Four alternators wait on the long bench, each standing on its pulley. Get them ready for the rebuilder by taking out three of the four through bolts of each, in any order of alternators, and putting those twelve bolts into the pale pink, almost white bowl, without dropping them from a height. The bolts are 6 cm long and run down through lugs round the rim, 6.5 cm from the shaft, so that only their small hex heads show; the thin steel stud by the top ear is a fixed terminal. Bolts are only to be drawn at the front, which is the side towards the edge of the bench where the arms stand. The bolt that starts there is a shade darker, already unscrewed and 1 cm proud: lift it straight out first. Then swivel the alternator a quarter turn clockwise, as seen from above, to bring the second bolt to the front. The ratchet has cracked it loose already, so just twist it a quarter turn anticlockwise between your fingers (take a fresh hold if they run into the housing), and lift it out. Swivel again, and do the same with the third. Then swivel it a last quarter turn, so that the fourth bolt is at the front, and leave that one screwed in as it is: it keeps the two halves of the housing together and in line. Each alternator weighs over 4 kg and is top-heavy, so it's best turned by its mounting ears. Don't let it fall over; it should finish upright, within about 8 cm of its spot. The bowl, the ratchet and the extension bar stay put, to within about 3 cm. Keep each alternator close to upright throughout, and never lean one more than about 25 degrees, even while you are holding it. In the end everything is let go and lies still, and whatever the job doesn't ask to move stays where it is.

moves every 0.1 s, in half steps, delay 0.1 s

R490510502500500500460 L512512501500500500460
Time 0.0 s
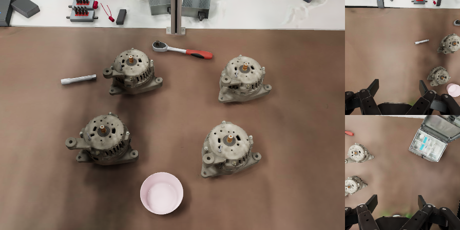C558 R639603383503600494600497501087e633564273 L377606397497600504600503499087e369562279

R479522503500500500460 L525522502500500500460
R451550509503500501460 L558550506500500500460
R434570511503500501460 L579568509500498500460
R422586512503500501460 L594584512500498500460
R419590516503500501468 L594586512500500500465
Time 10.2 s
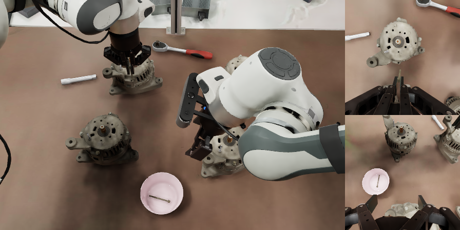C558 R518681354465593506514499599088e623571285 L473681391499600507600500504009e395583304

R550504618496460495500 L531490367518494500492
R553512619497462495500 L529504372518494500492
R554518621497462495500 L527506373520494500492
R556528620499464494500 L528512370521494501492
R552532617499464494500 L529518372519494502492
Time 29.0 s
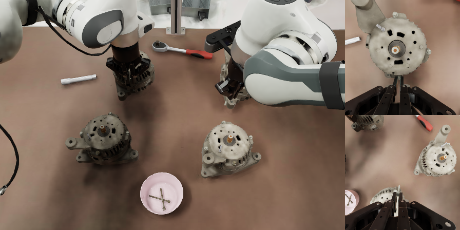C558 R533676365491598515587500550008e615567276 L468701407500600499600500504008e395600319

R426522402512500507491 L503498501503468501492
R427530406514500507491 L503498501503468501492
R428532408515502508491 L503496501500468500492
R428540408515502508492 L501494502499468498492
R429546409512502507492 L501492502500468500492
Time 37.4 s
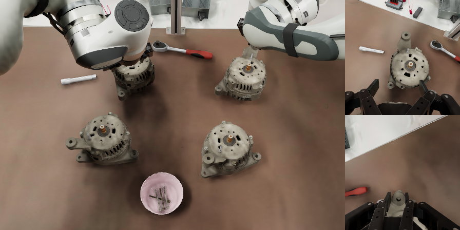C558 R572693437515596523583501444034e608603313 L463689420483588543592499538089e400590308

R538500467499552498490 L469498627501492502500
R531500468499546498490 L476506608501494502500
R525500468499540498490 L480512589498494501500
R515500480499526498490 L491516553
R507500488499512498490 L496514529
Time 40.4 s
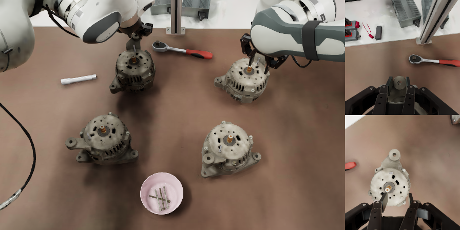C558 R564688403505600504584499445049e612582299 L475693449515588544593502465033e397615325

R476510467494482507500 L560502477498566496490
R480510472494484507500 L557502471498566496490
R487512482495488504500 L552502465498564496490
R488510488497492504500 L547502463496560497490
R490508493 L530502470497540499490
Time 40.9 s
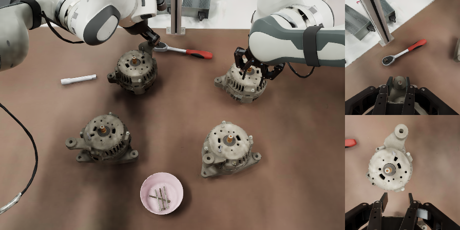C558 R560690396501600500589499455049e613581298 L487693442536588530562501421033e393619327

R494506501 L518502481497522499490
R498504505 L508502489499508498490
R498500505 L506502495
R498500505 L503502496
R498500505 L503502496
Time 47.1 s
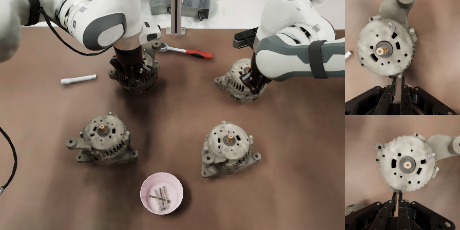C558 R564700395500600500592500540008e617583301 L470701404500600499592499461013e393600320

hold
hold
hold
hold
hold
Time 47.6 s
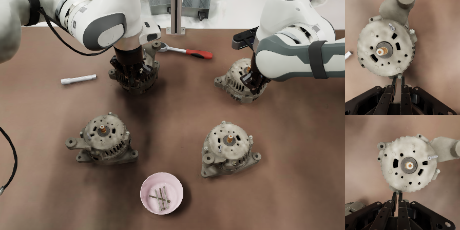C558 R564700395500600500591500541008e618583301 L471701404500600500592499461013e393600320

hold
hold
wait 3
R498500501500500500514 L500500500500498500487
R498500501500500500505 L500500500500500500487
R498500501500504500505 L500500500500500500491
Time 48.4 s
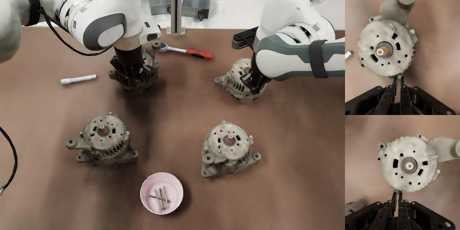C558 R564700395500600500591500541016e618583301 L471701404500600500592500462008e393600320

R501502497500508500500 L500500500500500500493
R501502497499524498500 L500500500500490500493
R502502495499540498500 L500500500500482500493
R500500496499550498500 L503500501500452500493
R500498496499556498500 L504500500501424502493
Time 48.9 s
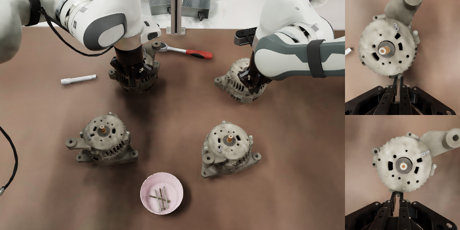C558 R563701396499600500600501509012e616583301 L471701404501600499599499489008e394600319

R500498496499550498500 L507500501501418502493
R499500494499544498500 L505500502501418502493
R500500496499528498500 L501498502500446500493
R502500495499514498500 L499500503500472500493
R502498495499506498500 L498500501500488500493
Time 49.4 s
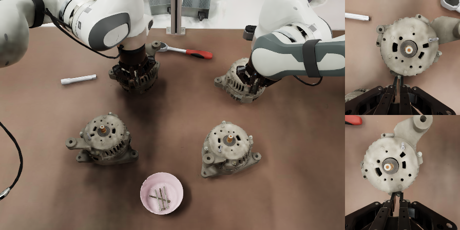C558 R563701396500600500598500481012e615583300 L473701405500600500592500539008e397600318

R502500495
R502498495
R503498496
R503498496
R503500496
R502500495
R502500495
R502500495
R503500496
R503500496
R503500496
R503500496
R503500496
R503500496
R503500496
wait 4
R499500498500500500487 L500498500500500500514
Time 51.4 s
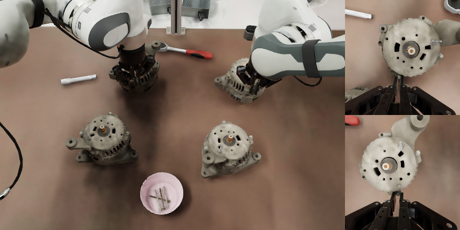C558 R563701395500600499598500481011e614583300 L472701405500600500592500539008e398600318

R500500500500500500487 L500498500500500500505
R500500500500500500489 L500498500500502500505
R500500500500500500492 L507500497499504498500
R500500500500492500492 L507500497499516498500
R500500500500486500492 L506500495499526498500
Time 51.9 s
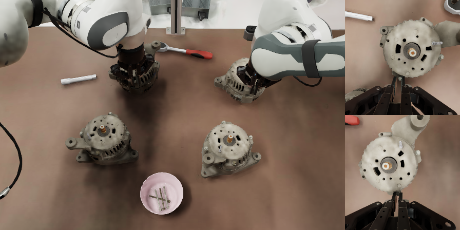C558 R563701395500600499599500483008e614583300 L471701405499600500594501534014e397600318

R503500501501466502492 L506500495499536498500
R503500501501448502492 L505502496499544498500
R504498503501440502492 L505502497499546498500
R504496503500436500492 L505502497499546498500
R504494503500440500492 L505502497499538498500
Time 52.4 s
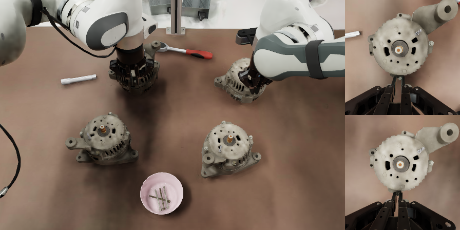C558 R564700395500600500594500535008e617583301 L471701405499600501600501491014e396600319

R502492504500442500492 L505502496497530499500
R502494504500460500492 L505502497497518499500
R502496504500480500492 L505502497499508498500
R502498504500492500492 L508500498
L507500497
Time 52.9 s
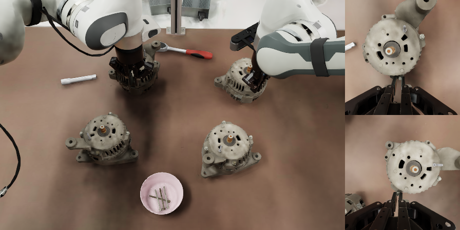C558 R564699395500600500582500557008e618583301 L470701405499600500598501479014e395600319

L507500497
L507500497
L507500497
L507500497
L507500497
L504500500
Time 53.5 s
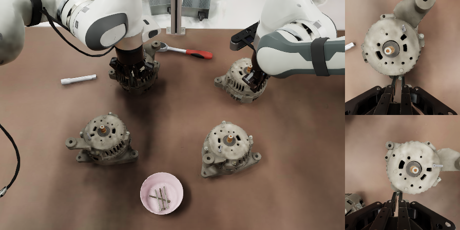C558 R564699396500600500582500557008e619583301 L471701405499600500598501479014e395600319

L504500500
hold
L504500498
hold
R500484500 L504500500499500498487
R500468500 L504498500499500498487
R501440497 L504500500499500498490
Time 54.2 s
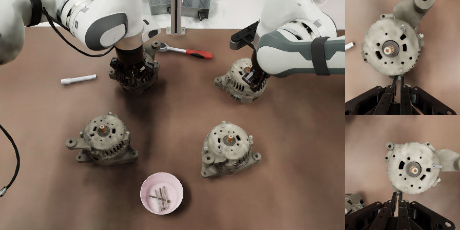C558 R564696396501600500582499557008e619582300 L471701405500600500598500479008e395600319

R500424496 L503500501500500500493
R496430491 L504498500500498500493
R491444486499498503492 L504498500500498500493
R462462456505496506492 L504500500500494500493
R441466426509494509492 L504500500500488500493
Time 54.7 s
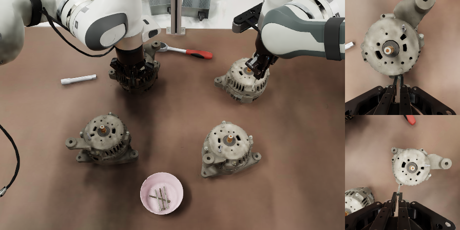C558 R559679391498600502581500559008e619574290 L471701405500600500599500483008e395600319

R421476398513492509492 L504500500499480498493
R421486398513492509491 L504498500499476498493
R420498400513492509491 L505498502500472500493
R420502400511492510491 L507500501501468502493
R420506400512492512491 L505498502500468500493
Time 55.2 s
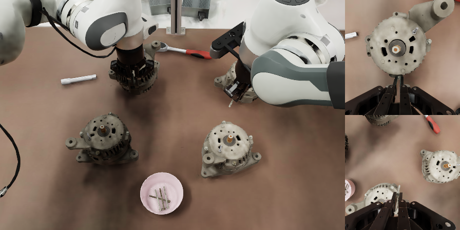C558 R539676367490599512576499565008e617566276 L472701405500600500600500506008e396600319

R421512402512492512491 L505498502500468500493
R424520403512492512491 L505498502500468500493
R422524404512492512491 L505496502500468500493
R424534408511494510491 L505494502502468499493
R425542409511494510491 L504494503502468499493
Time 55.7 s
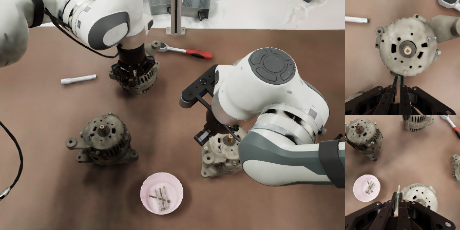C558 R515683338478595522570500572008e612565268 L472701405500600499592500539008e398600318

R427556415510494511491 L505492502502472499493
R432566419510494511491 L504494503500474500493
R444584436509494509491 L504496503500480500493
R449592447509496509491 L506496499500486500493
R468588473507498506491 L505496497500492500493
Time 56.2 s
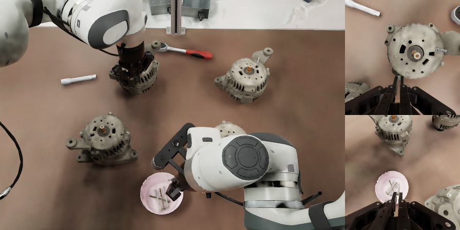C558 R500701319469592526566501575008e604569273 L473700405500600500584500555008e398599317

R481576487 L502496499
R492546502 L502496499
R496530500 L504498498
R499510503 L504498498
L504498498
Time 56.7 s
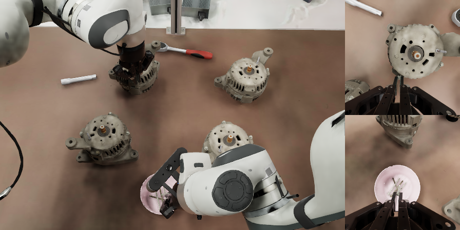C558 R498713317469591528566499576008e593576277 L472700406500600500583500556008e399599317

L504498498
L504498498
hold
hold
hold
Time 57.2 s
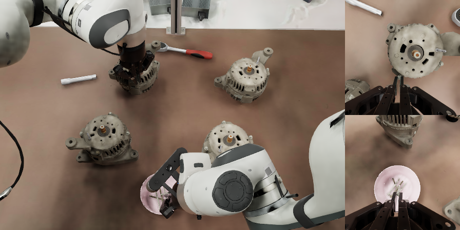C558 R497713317469591528566500576008e593576277 L473700405500600500583500556008e399599317

R502498499500500500540 L502488499
R500498500500500500540 L502476499
R500480500500500500540 L500452500
R500464500500500500540 L500438500
R512424512499496498540 L499438498
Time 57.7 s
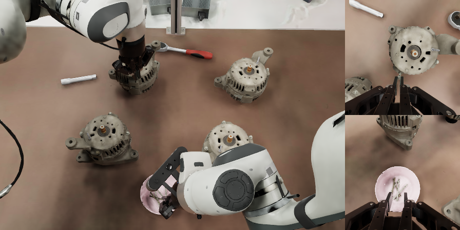C558 R497707318468590528565500576043e598573275 L473689406500600500583500556008e398596315

R522398523499494498540 L499446498
R542398547496490497540 L503468479501502502493
R535446532496492495530 L504486480
R536458545494490496521 L505492469504504503493
R524466533496490497511 L500496487
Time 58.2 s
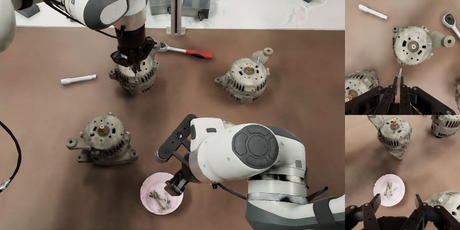C558 R505688329468592524560500580087e610565269 L474682401499600501584500554008e398590310

R544458557497488495500 L507496448506506504493
R530480532498490496500 L506500460505506502493
R546468565495488498500 L513500434509508505493
R560472582495480494500 L512504422511510506493
R580466610494478492500 L521510389514514507493
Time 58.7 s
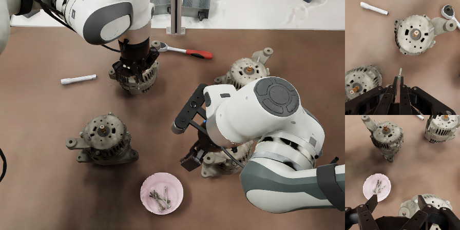C558 R517681343469593519551499586088e616564270 L477682388496600506588501548008e397582303

R578480611495478494500 L523512383516514506493
R570492602493478494500 L515516396516514506493
R572498608495478494500 L517522399516514506493
R575500613495478494500 L522522395516514506493
R575508609497478493500 L523524397515514504493
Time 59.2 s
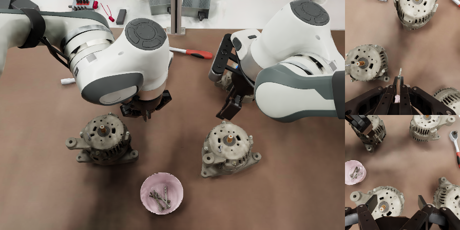C558 R538678373473596510533500594088e622568281 L484686358492598521593500536008e397571288

R575510609496476491500 L520528400515514504493
R574512611498478490500 L518536401515514504493
R574514611497478493500 L520538400515512504493
R574520611497478493500 L520544405514512502493
R576524610498478492500 L520550409514512502493
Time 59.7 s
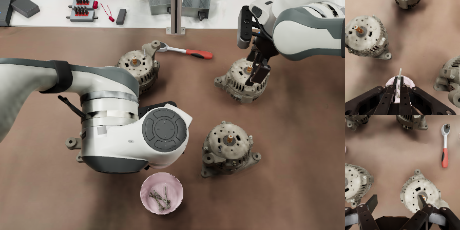C558 R562683405479598503511500599088e628583302 L490696328492593535597500523008e401570279

R573526609498480492500 L517560424512512501493
R570530607498480492500 L518568434510510502493
R557528590498482492500 L511564462506506499493
R548528575499486494500 L506556480
R527522545500492496500 L502536495
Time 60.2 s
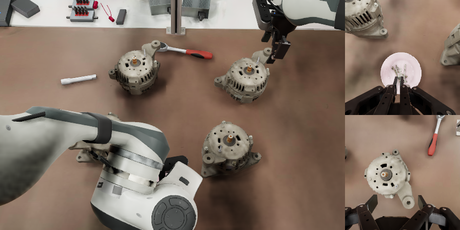C558 R576691426485599500496500600088e629599315 L493710315493591541599500517008e407572279

R517518527499496498500 L502524499
R506508508 L504510498
R504500503 L504504498
R503498501
hold
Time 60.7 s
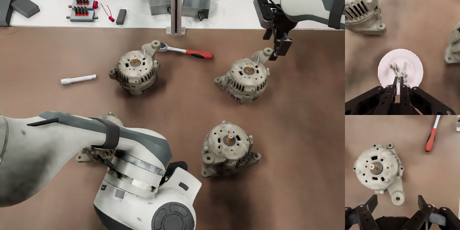C558 R578693429486599499495500600088e627605319 L493713315493591541599500517008e409574280

hold
hold
hold
hold
hold
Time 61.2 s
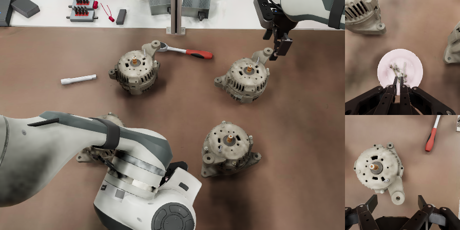C558 R578693430486599499495500600088e627606319 L493713315493591541599500517008e409574280

R501504502500500500460 L500500500500502500540
R501508502500500500460 L500500500500502500540
R500506500500500500460 L499488503501500502540
R500502500501500502460 L499474503501500502540
R500498500501500502460 L497460532501504502540
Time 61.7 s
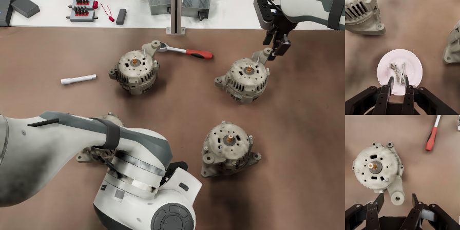C558 R579694430486599499494500600049e627606319 L494710316494591542599500515042e407574281

R499498498500500500460 L494458558500508500540
R499498498500500500460 L491462599500512500540
R500500500500502500465 L495464617500514500533
R509500491502518499465 L497462625500516500525
R516500482501532497465 L497464623500516500516
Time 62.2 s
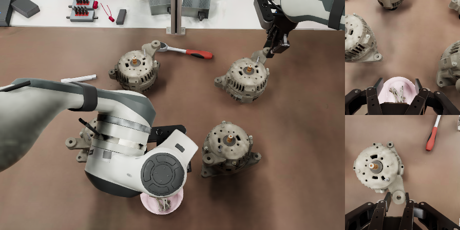C558 R579694429487599499499501600035e628603317 L492700341498590544600500505082e403572284

R521500468503550496490 L497472623500516500507
R523502459500560496490 L500474623501516502500
R519500451500562496490 L500476623500516500500
R516502449500564496490 L501474625500518500500
R507502448500564496490 L499478626500518500500
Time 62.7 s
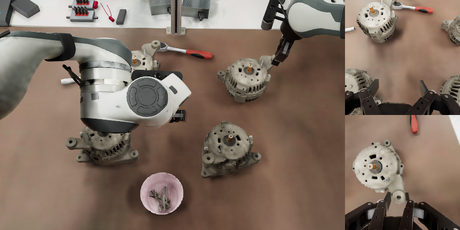C558 R585693417492600504555501583035e629589308 L491692378505589545599500488089e399578296

R502502448500562496490 L499480626500516500500
R494502450498562496490 L501482625500516500500
R490502450498564496490 L502480627500516500500
R484502452496564497490 L501484630500518500500
R481502454496564497490 L500488628500518500500
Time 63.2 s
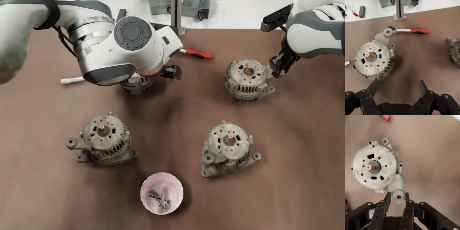C558 R582693403498600503592501538035e624580299 L489688412512588545596501473089e399591310

R474504459496564497490 L501494625499516498500
R471502461496564497490 L502498623499516498500
R468504464497560499490 L503510600500514500500
R469504470496556500490 L502518581498510501500
R478504481498538501490 L506520541
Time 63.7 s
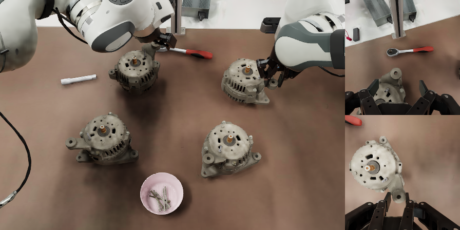C558 R574693395500600501599500488035e620577295 L489690437518588544593501462089e400608321

R489504490498520501490 L506516522
R498504496500508500490 L504508503
R501504497
R502504499 L496496502
R502504499
